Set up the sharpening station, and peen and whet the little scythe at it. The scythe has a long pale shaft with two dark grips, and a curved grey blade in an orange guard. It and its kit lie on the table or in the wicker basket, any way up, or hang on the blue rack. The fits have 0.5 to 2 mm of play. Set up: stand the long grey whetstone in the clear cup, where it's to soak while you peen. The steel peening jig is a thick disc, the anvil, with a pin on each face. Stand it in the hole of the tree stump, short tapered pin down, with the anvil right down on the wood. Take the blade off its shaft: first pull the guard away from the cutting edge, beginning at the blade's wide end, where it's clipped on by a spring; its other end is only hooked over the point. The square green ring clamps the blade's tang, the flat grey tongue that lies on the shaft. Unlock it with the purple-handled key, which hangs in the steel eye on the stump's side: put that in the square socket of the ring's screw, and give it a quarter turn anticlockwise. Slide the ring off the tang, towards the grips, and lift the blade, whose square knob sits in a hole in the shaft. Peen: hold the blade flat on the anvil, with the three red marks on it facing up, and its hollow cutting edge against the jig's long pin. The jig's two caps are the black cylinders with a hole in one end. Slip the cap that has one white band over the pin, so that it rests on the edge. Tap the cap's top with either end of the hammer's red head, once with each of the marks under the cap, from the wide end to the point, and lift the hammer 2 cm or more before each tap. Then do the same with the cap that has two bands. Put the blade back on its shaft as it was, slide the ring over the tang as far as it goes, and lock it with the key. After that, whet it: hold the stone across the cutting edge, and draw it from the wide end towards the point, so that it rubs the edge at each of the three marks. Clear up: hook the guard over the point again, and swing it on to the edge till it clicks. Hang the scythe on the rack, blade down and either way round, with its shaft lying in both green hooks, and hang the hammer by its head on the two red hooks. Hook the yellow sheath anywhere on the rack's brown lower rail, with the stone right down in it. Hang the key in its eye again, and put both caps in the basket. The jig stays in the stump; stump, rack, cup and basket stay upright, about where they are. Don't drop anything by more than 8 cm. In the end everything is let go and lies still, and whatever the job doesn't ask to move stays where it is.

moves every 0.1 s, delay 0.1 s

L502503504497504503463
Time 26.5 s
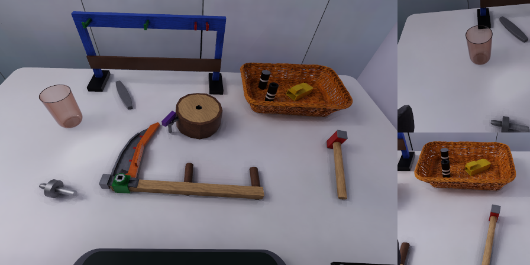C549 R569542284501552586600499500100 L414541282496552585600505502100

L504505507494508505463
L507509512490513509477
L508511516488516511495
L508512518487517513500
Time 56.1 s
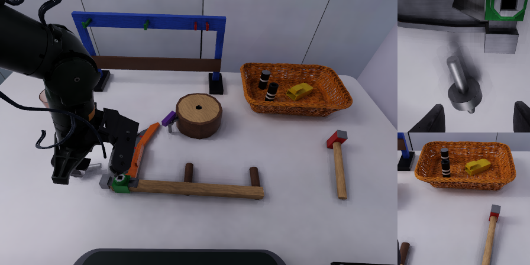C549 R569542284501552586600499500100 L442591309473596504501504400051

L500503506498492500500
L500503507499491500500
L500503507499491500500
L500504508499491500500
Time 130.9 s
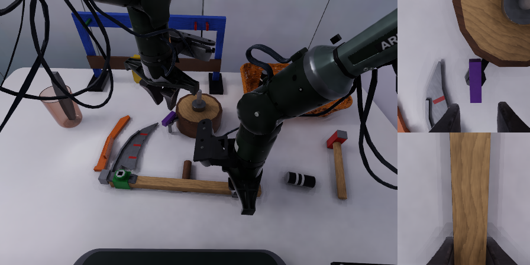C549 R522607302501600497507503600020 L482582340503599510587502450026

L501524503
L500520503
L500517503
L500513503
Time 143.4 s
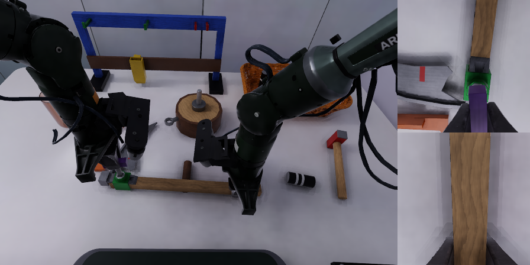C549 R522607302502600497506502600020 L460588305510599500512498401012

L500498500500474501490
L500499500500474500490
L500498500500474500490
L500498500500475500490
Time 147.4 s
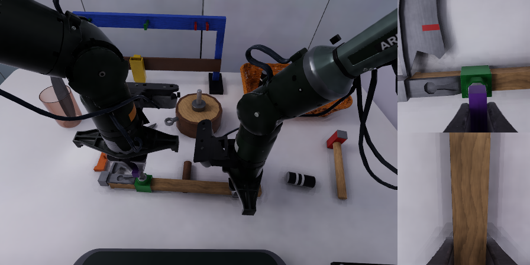C549 R522607302502600497506503600020 L472588303501600507600500493012

L509496502
L510495502
L507495502
L504495502
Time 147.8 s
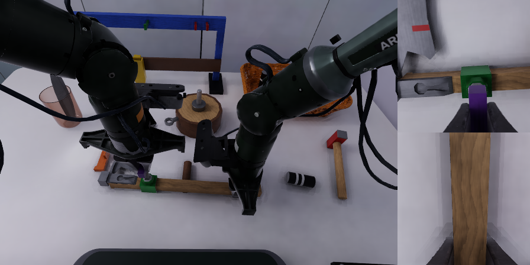C549 R522607302502600497506503600020 L475588303501600507600500493012

L501496502
L500496503
L500496503
L500496503
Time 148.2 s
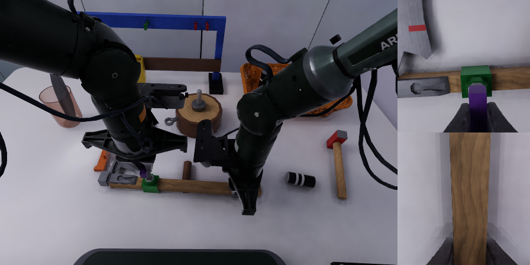C549 R522607302502600497506503600020 L476587303501600507600499493012

L500497502
L500498501
hold
hold
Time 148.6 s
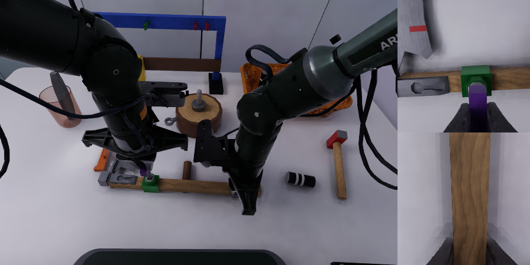C549 R522607302502600497506503600020 L476587303501600507600500493012

hold
L500501501
L500503501
L500503501500501499514
L500503500500501499513
L499502500500501500510
L499502500
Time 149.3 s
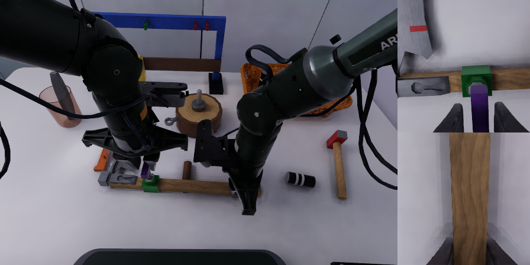C549 R522607302502600497506503600020 L476587303500600507600500494023

L499503500
L499502500
L499502500
L499502500
L499502500
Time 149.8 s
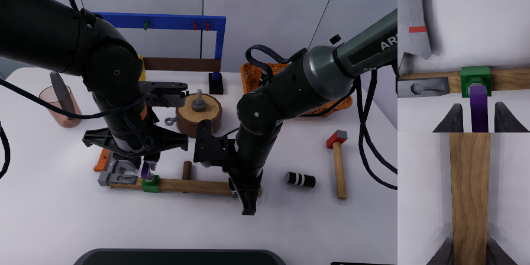C549 R522607302502600497506503600020 L476587303501600507600500493024

hold
hold
hold
hold
L498488500500502499540
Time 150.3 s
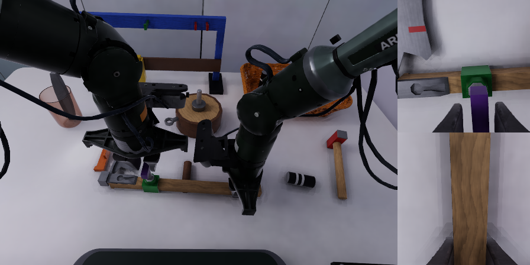C549 R522607302502600497506503600020 L476587303501600507600500493024

L497475500501504499540
L491476500502512498528
L488481500503518497508
L486491501502522497500
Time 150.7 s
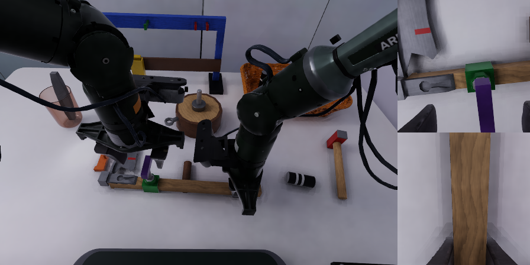C549 R522607302502600497506503600020 L474583303502600508599499484065

L486497500502524496500
L488499501502524495500
L488499501503524495500
L488499502503524495500
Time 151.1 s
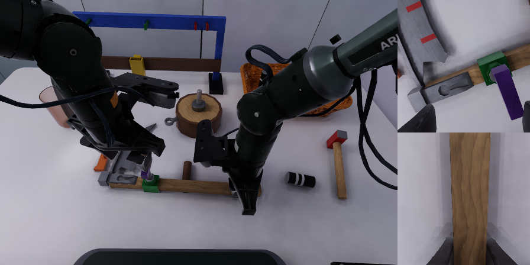C549 R522607302502600497506503600020 L468583303507600506591496459065

L488499502504524495500
L488500502505524494500
L488500502505524494500
L488500503506524494500
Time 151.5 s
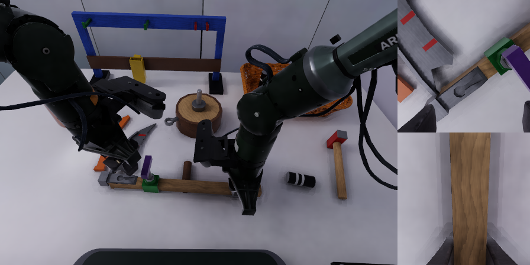C549 R522607302502600497506503600020 L463585304514599505577493436065

L488500503507524495500
L488501503507524495500
L488501502507524495500
L488501502506524495500
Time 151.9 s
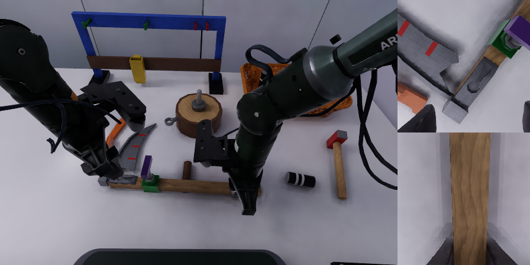C549 R522607302502600497506503600020 L458587304520598505556493417065

L487501502506524495500
L487501502505524495500
L487501502505524495500
L493499500503517497500
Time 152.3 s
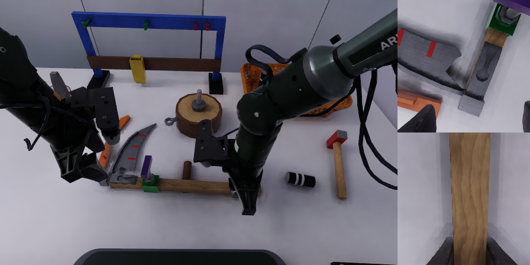C549 R522607302502600497506503600020 L453588306527596504532495405065

L493501498502515497500
L493502496500514498500
L492503496500515498500
L496502495499511498500
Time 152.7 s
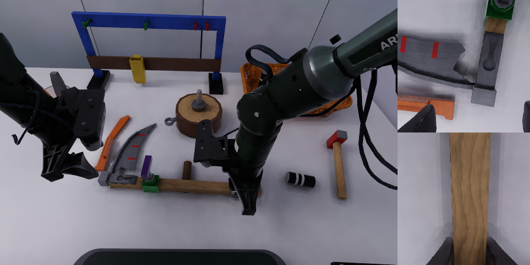C549 R522607302502600497506503600020 L450588307530595504514499401065

L496501495499510498500
L496502495499510498500
L494502496499512498500
L495502496499512498500
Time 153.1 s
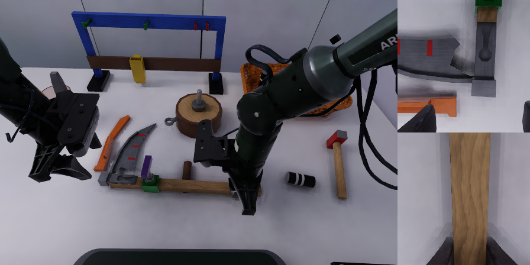C549 R522607302502600497506503600020 L448589307532595501502500400065

L498501496499508498500
L501499498499504498500
L502498498
L502498498
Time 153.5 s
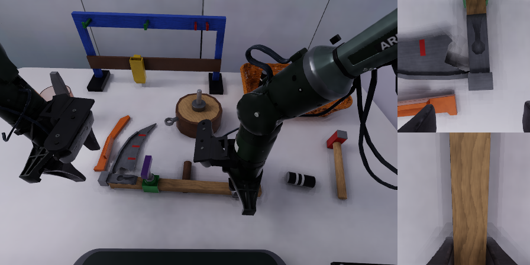C549 R522607302502600497506503600020 L446590307533595499493501400065

L502498498
L502498498
L502498498
L502499500
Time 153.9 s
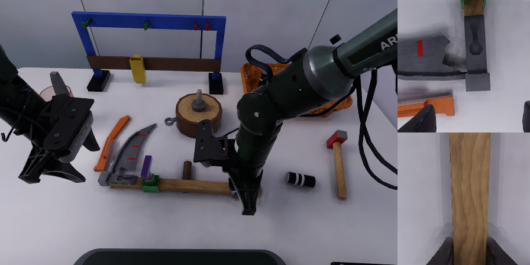C549 R522607302502600497506503600020 L447590306533594498493500400065

hold
hold
hold
hold
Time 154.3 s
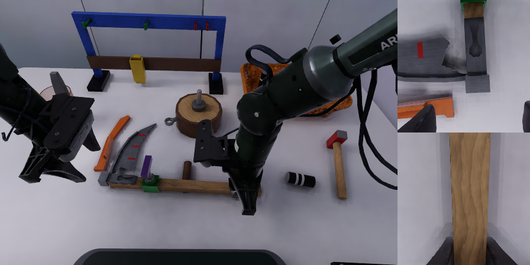C549 R522607302502600497506503600020 L447590306534594497493500400065

hold
L503510499499499500477
L505518499498499500476
L506521499498499500487
L506520498
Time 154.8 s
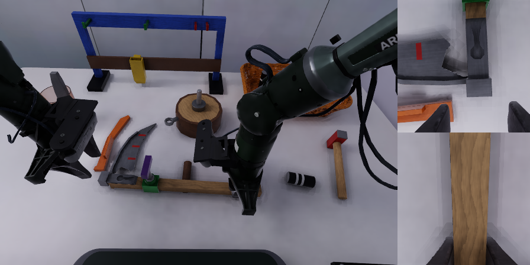C549 R522607302502600497506503600020 L448593307534594496495498400043

L505518497
L504516497
L503512497
L503510497
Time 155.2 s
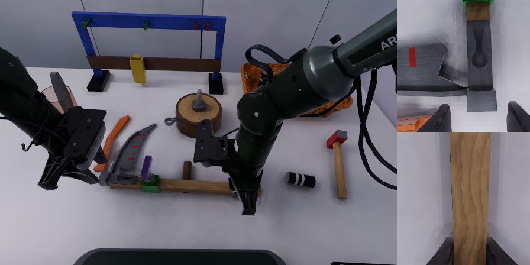C549 R522607302502600497506503600020 L449598306534594495495497400042

L503510497
L503511496
L503511496
L502509496
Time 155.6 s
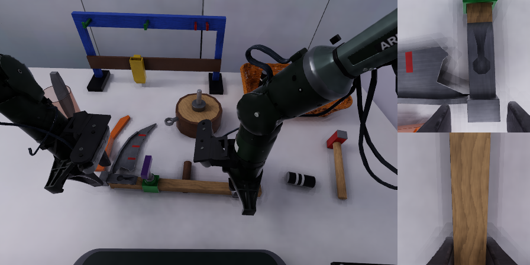C549 R522607302502600497506503600020 L451600306535594495495497400042

L501506496
L500504496
L499503496
L499503496
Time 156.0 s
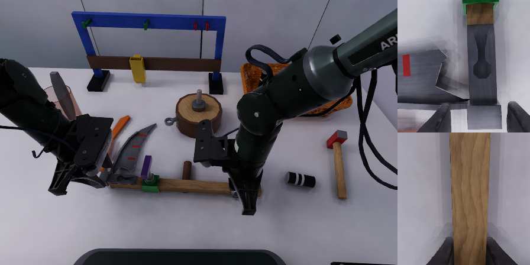C549 R522607302502600497506503600020 L451602306535594496495497400042

L499502497
hold
hold
hold
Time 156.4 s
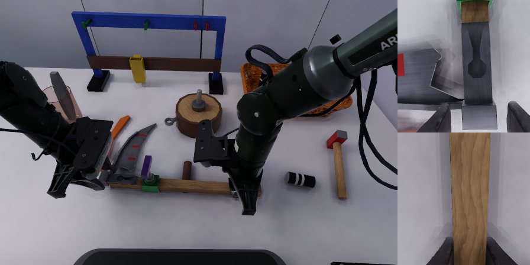C549 R522607302502600497506503600020 L451602305534594495495497400042

hold
L500500500500500500460
L500500500500500500460
L500500500499500500473
L500500500500500500477
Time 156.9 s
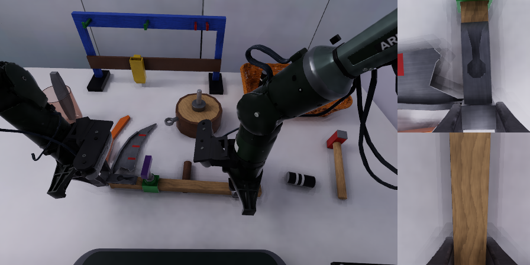C549 R522607302502600497506503600020 L451602305534594495495497400024

L500500500500500500477
L500500500500500500477
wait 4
L500495500
L500491500
L500487500
L500483501
L501480502
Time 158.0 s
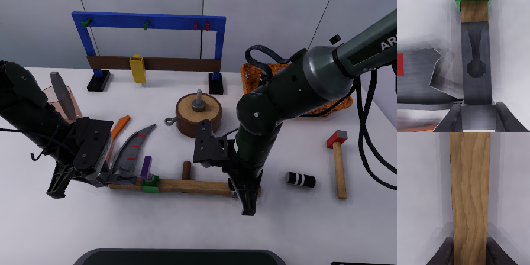C549 R522607301502600497506503600020 L451602305533594495495497400024

L501479502
R502500501 L502475502
R502501501 L503472503
R502502501500501500519 L506462505
